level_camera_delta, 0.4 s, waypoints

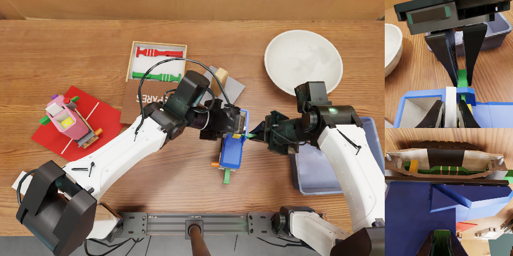R 178 660 184, -57 81 10, -17 0 -99, 11. L 123 618 198, 87 49 -4, -16 20 -97, 8. Camera 816, 1 95 30, 100 -1 0

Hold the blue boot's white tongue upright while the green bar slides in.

R507500506501502498489 L496498501501499500520
